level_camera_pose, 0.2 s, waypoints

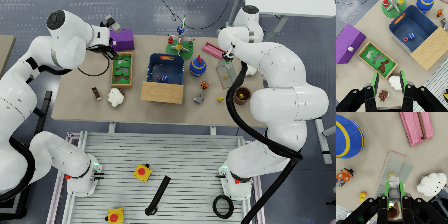R 356 1020 737, -1 100 0, 84 1 54, 23. L -229 837 642, 31 88 35, 67 6 -74, 49. Camera 1149, 2 92 39, 100 -2 0
R589755434499600500584501554023 L443709410531588535567506426049

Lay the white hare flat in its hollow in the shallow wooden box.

R586747434497600499585503553001 L445717416541585533548511413049
